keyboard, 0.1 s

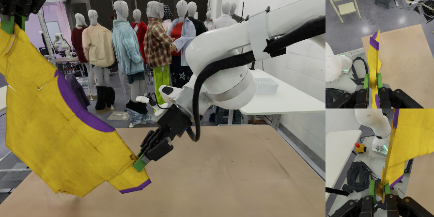R -76 303 342, -69 55 -47, -34 34 88, 13. L -299 -13 397, -51 85 14, 27 1 96, 12. Camera 567, -2 42 91, 100 6 0

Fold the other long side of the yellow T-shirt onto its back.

R> d13 r13 s7 i1 l2 x12 L> d1 r1 s6 q1 l2 x12
